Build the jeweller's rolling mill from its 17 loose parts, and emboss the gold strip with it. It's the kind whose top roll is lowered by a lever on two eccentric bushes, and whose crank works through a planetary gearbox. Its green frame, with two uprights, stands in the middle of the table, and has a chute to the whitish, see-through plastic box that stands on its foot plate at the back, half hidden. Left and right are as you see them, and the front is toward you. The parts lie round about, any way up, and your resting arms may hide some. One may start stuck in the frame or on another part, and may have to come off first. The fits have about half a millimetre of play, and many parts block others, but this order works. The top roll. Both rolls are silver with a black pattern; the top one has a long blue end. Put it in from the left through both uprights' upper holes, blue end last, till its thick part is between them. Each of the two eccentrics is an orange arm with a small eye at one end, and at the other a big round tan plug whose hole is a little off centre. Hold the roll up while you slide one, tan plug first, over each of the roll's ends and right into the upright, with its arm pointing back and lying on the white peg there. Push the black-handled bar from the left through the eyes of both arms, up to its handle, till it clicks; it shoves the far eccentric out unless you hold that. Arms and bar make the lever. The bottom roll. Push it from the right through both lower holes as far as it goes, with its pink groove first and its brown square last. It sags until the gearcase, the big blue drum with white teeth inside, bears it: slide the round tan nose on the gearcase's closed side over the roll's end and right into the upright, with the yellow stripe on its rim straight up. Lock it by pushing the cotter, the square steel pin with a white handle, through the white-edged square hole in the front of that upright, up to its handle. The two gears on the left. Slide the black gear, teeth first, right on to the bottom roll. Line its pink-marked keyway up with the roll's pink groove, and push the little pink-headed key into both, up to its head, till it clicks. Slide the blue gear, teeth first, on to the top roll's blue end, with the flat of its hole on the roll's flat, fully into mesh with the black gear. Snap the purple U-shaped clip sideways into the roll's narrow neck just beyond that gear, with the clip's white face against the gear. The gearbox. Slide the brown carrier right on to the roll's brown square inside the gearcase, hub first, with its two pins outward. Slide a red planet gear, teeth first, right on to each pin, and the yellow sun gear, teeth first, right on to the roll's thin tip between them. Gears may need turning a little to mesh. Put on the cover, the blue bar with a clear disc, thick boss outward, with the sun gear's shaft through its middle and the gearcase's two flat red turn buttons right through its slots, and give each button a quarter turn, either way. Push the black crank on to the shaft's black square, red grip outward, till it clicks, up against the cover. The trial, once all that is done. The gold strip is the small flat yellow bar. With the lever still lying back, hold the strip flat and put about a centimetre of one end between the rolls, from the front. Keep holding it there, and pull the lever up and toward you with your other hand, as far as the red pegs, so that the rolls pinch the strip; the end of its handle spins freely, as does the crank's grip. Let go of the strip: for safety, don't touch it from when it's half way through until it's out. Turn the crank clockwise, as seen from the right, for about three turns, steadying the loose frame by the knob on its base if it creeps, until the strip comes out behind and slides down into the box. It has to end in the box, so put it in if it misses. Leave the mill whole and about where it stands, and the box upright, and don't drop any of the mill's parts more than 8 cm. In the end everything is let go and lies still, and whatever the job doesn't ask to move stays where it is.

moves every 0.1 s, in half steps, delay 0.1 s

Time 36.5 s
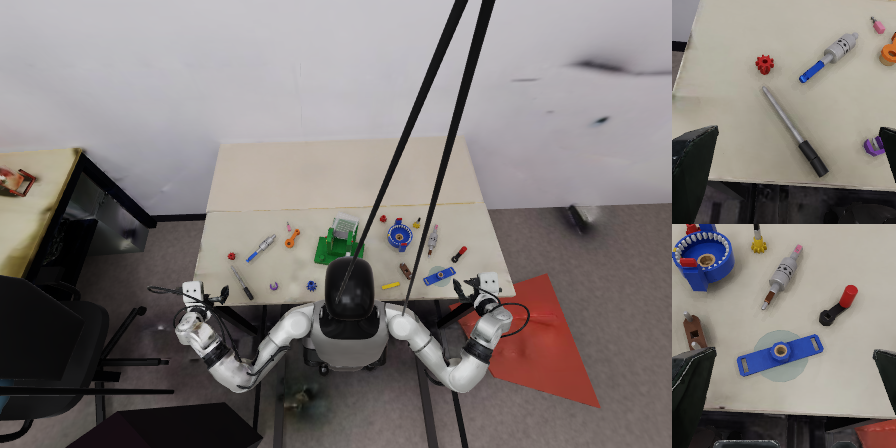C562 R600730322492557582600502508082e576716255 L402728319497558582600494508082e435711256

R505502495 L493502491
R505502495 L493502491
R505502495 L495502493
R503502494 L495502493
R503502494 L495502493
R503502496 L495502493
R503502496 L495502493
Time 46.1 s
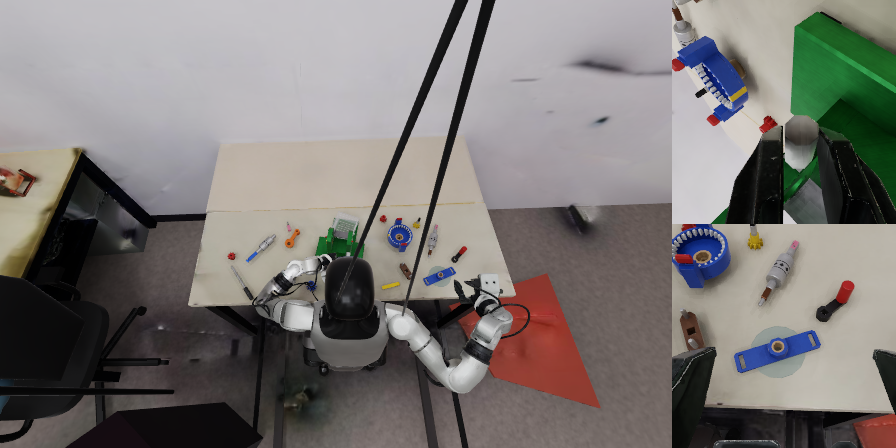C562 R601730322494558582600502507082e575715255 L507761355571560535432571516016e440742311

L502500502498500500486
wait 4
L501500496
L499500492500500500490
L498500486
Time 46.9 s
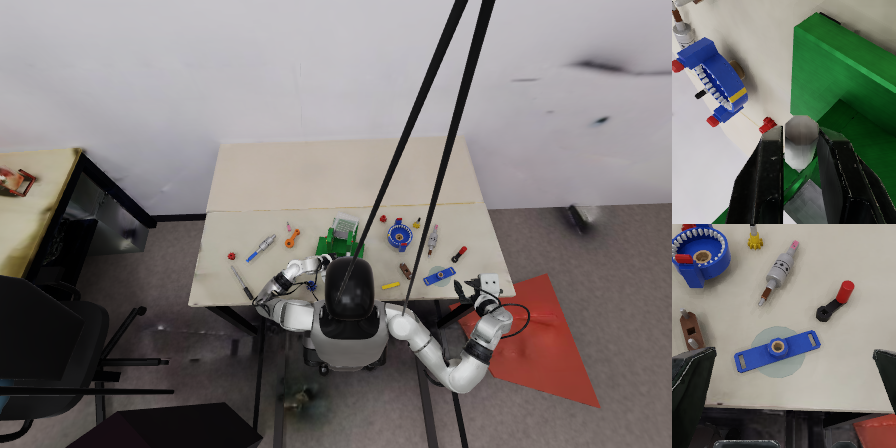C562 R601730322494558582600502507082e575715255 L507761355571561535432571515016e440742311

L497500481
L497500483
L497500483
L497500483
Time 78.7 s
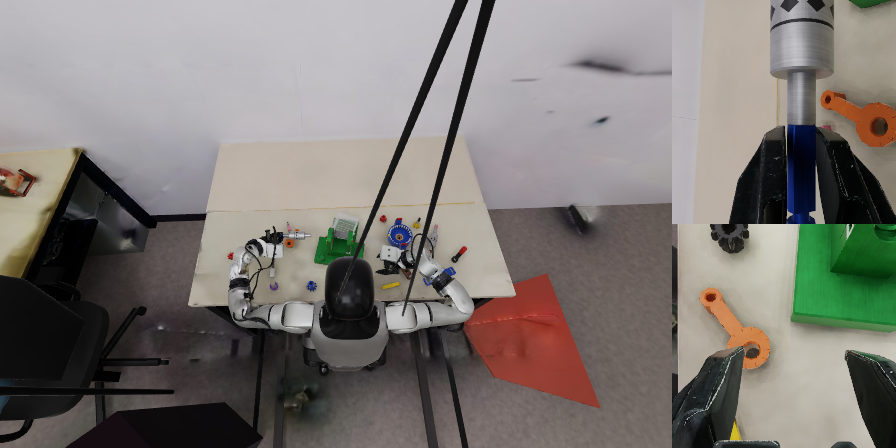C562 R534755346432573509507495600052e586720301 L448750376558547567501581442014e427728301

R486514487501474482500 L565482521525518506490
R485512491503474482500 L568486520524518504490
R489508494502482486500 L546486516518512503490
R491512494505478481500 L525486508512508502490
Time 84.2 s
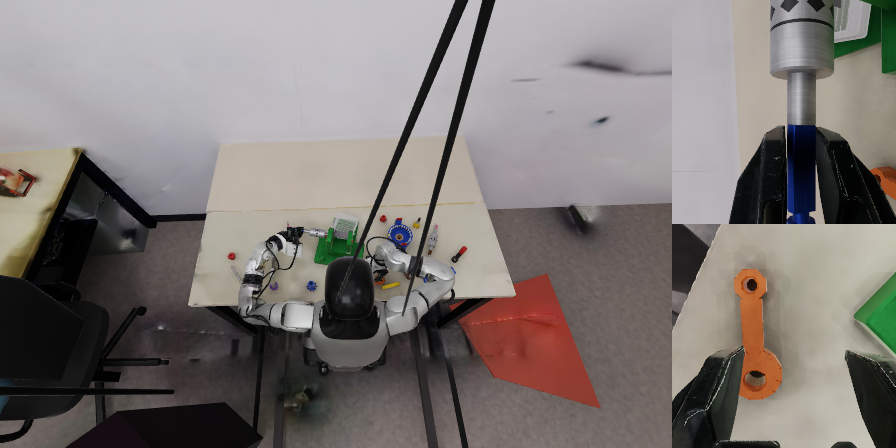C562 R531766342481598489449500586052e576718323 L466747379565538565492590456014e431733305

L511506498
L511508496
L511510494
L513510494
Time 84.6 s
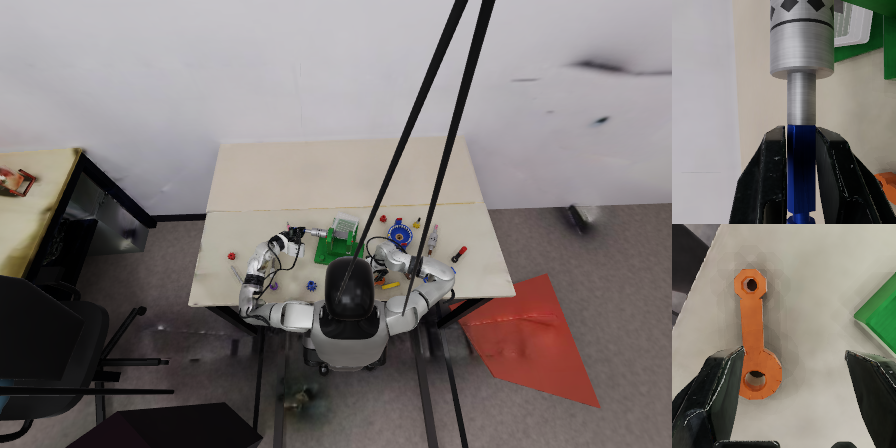C562 R531766342481598489449500586052e576718323 L468746379565538566492590457014e431734304

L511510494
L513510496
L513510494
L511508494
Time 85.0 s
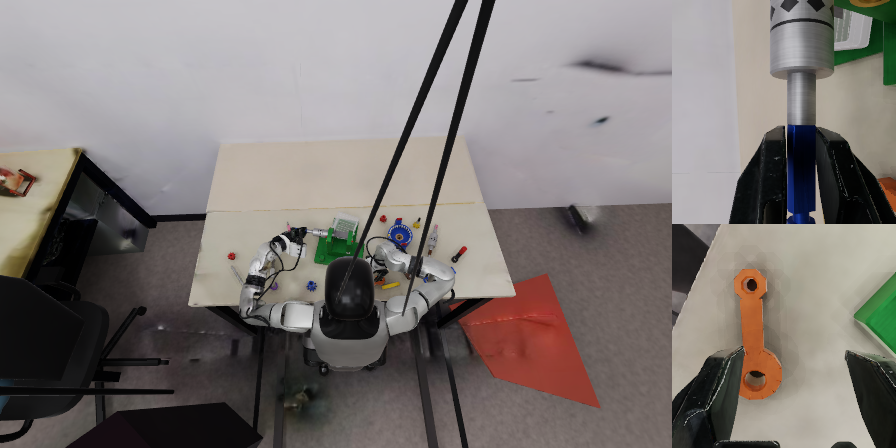C562 R531766342481598489449500586052e576718323 L469747379564538567492590456014e431734304

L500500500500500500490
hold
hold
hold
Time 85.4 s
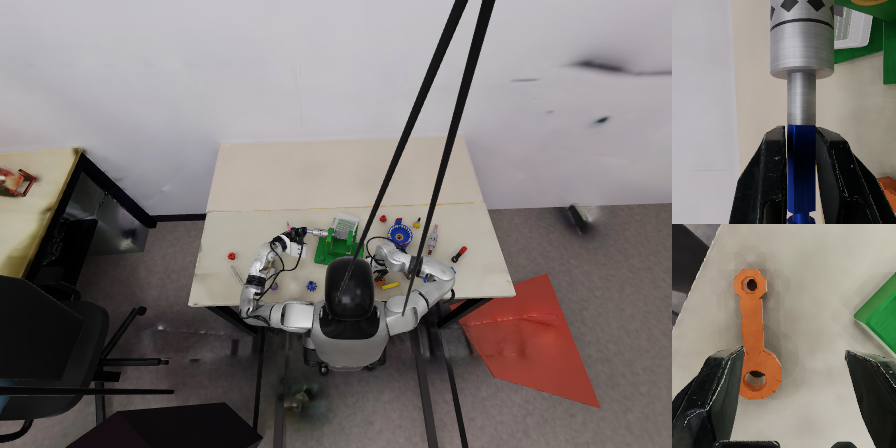C562 R531766342481598489449500586052e576718323 L469747379564538567493589456014e431734304

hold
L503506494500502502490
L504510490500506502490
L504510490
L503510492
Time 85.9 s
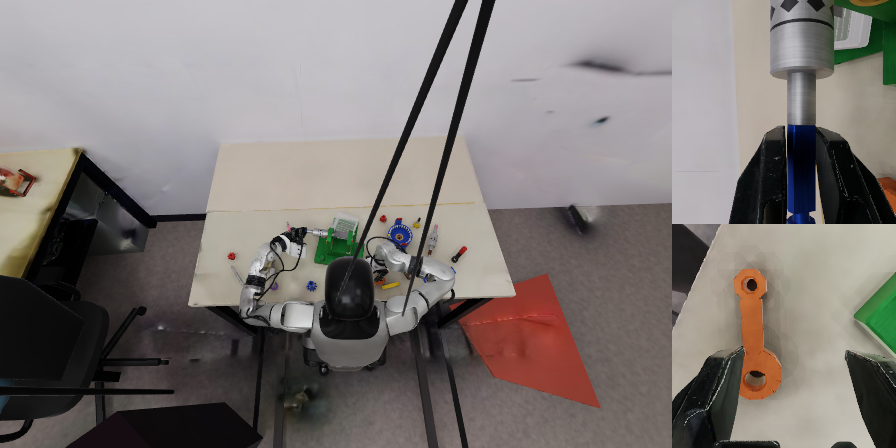C562 R531766342481598489449500586052e576718323 L469747379564538566492590456014e431734304

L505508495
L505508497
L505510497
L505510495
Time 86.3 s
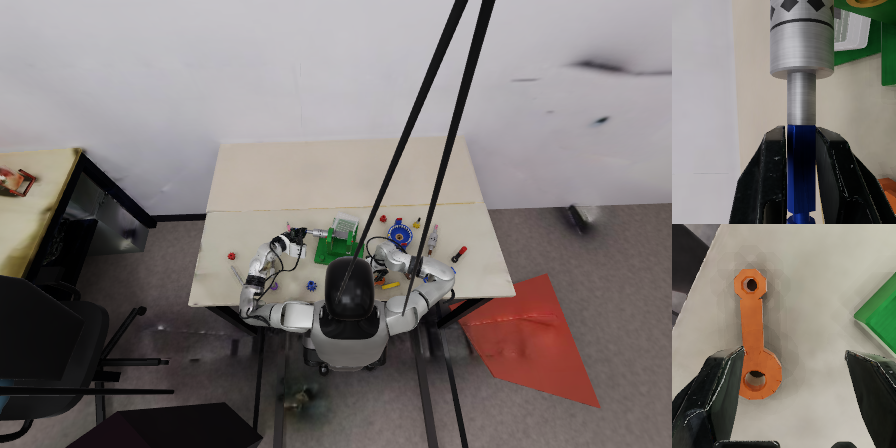C562 R531766342481598489449500586052e576718323 L469747379565538566492590457014e431734304

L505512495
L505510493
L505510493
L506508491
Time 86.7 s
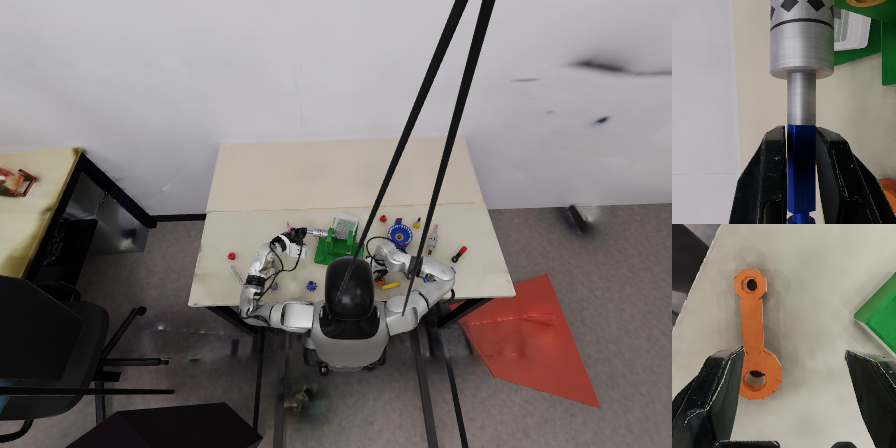C562 R531766342481598489449500586052e576718323 L469747379565537566492590457014e431734304

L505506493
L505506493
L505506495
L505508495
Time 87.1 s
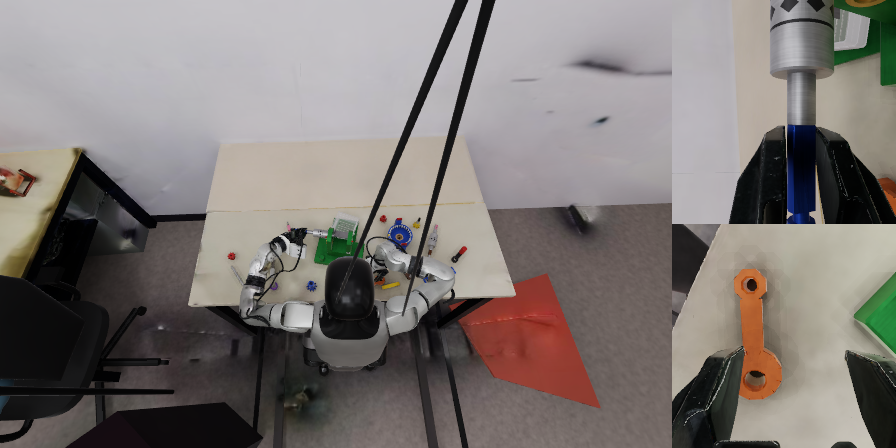C562 R531766342481598489449500586052e576718323 L469747379565538566492590456014e431734304

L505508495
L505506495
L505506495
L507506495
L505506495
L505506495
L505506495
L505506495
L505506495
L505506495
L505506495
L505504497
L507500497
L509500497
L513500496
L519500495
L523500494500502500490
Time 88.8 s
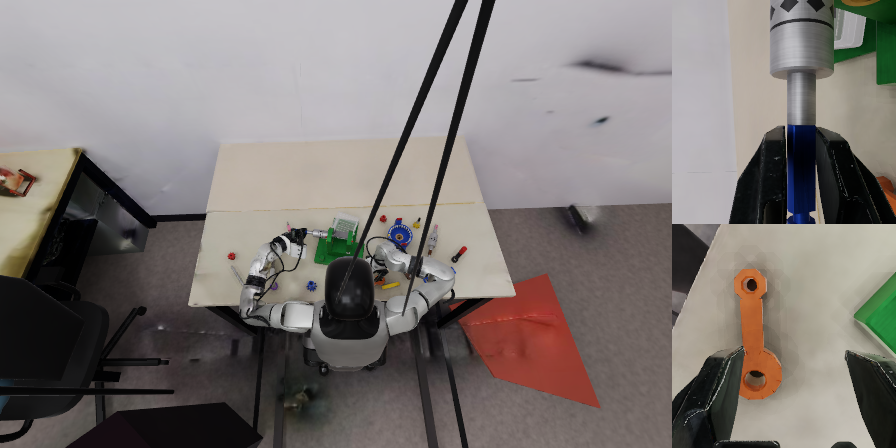C562 R531766342481598489449500586052e576718323 L469748379563540566491589455014e431734304

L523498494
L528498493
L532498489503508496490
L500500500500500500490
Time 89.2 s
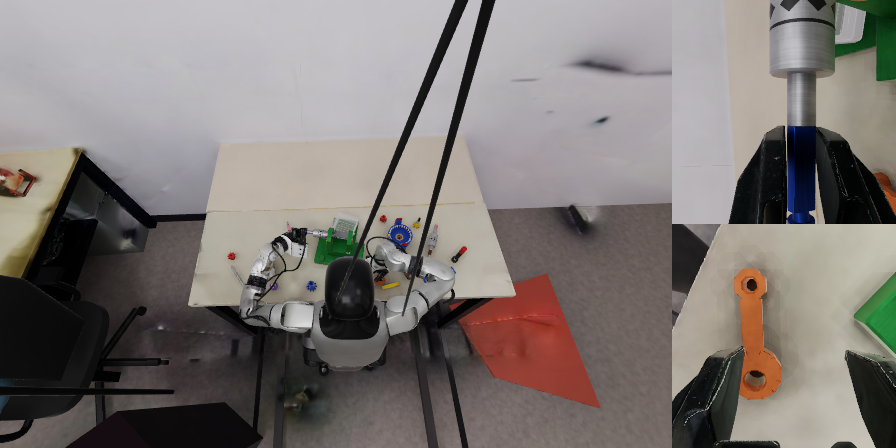C562 R531766342481598489449500586052e576718323 L469748379561541568491588454014e431734303

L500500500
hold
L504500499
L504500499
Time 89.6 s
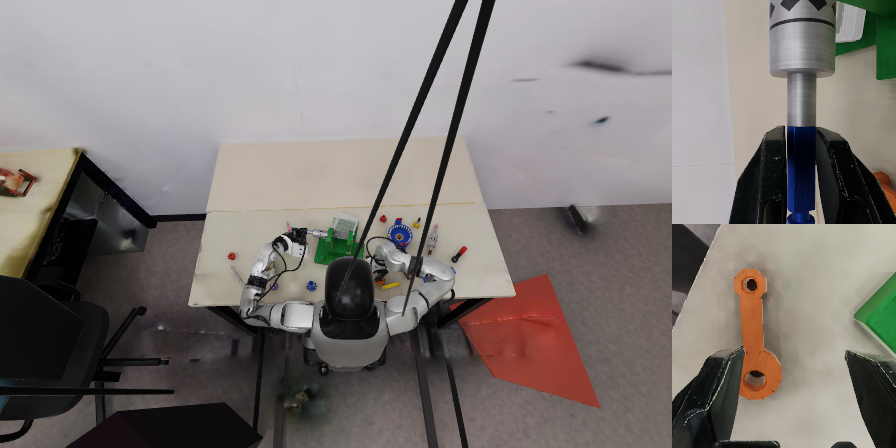C562 R531766342481598489449500586052e576718323 L469748379561541568491588454014e431734304

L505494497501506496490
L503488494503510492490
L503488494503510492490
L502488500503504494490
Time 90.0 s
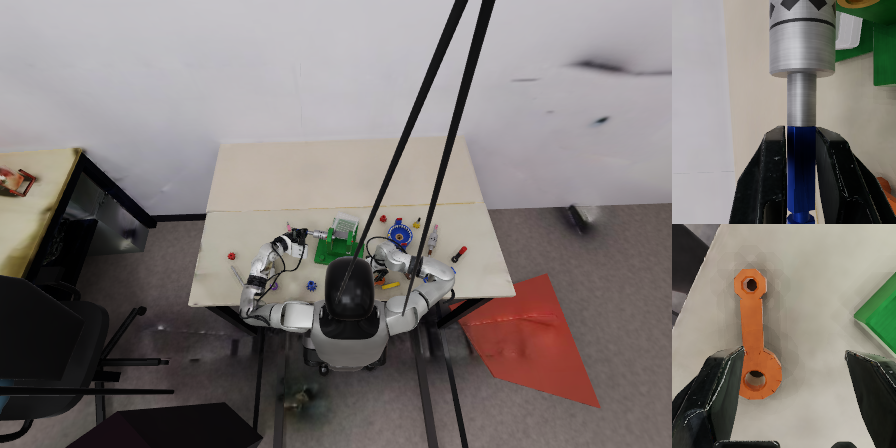C562 R531766342481598489449500586052e576718323 L470748378564540566491589455014e431734304

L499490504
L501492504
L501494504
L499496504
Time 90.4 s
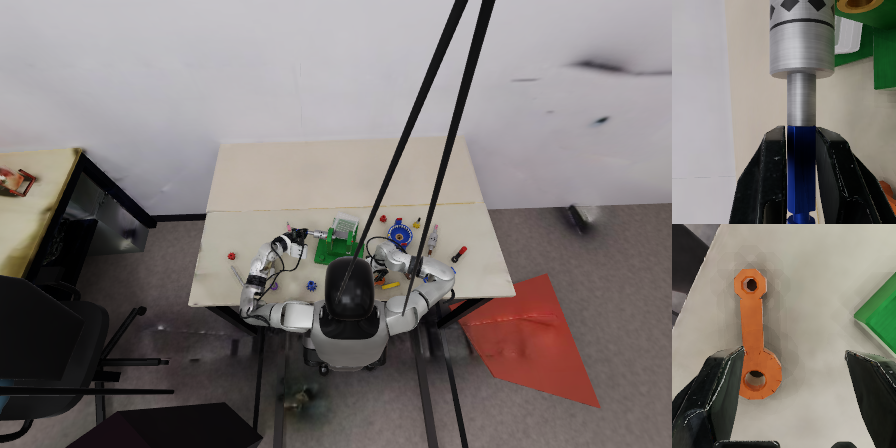C562 R531766342481598489449500586052e576718323 L470748378565540565490589455014e431734304

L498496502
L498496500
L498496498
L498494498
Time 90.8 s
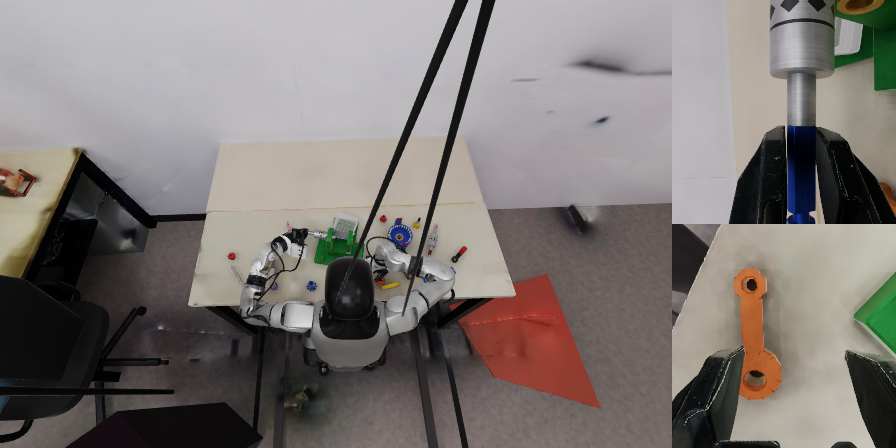C562 R531766342481598489449500586052e576718323 L470748378565539565491589455014e431734304

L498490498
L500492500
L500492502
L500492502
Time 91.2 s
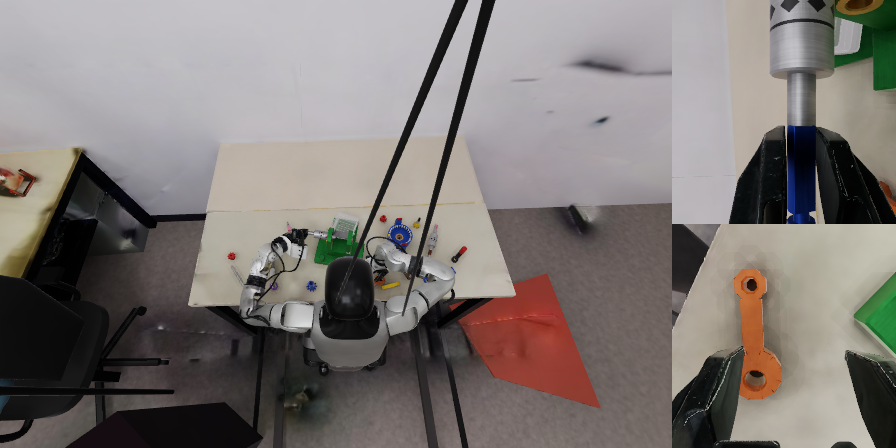C562 R531766342481598489449500586052e576718323 L470748378565539565491589455014e431734304

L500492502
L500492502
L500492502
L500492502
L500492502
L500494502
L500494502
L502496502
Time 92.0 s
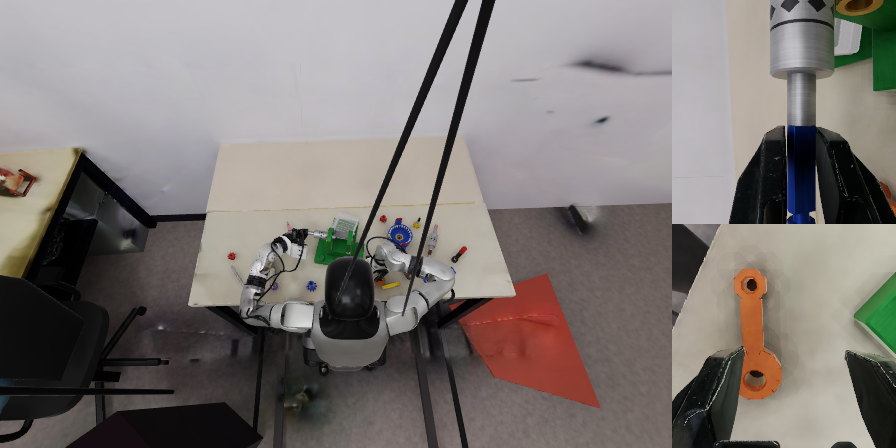C562 R531766342481598489449500586052e576718323 L470748378565539565491589455014e431734304

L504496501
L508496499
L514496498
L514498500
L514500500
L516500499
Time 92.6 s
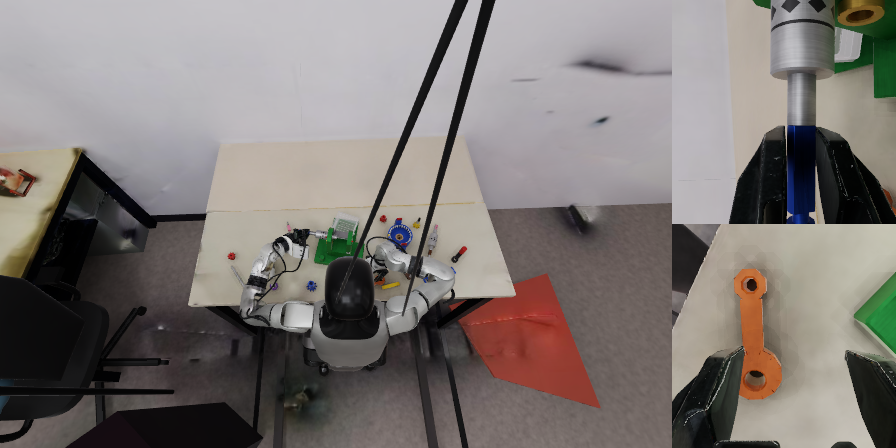C562 R531766342481598489449500586052e576718323 L472747377566539565491589455014e431735304

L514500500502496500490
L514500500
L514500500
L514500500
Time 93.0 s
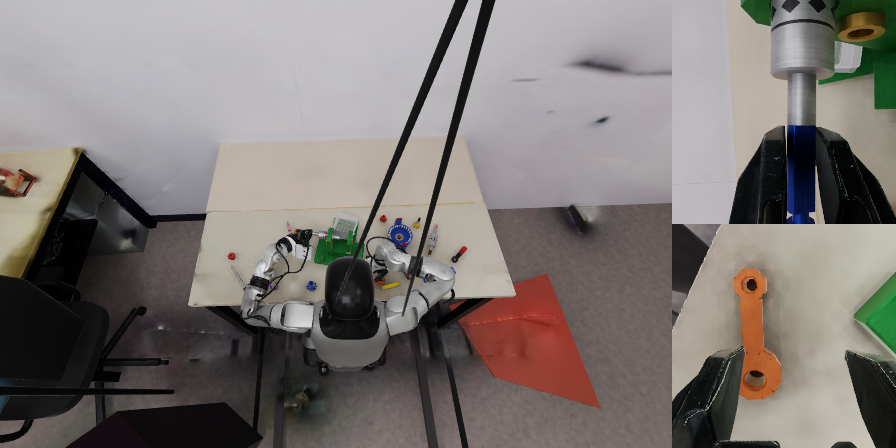C562 R531766342481598489449500586052e576718323 L474747377565539565491589455014e432736303

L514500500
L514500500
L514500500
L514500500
